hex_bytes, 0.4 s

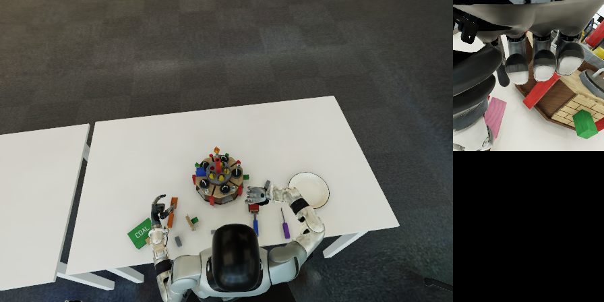R 100 1060 454, -1 94 35, 100 1 1, 50, tips -15 -66 138, -16 -129 135, 2 -82 86, 16 -84 82, 28 -86 76. L -259 1005 426, 68 -15 72, -72 5 69, 49, tips 13 67 138, 10 129 135, 17 82 84, 30 83 78, 44 87 71. Camera 1121, -2 83 56, 100 2 0

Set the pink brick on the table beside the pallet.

7E87FF8968008008004EE80080080080080080080080080080080080080080080080080080080080080061A800800800800800800800800800800800800800800800
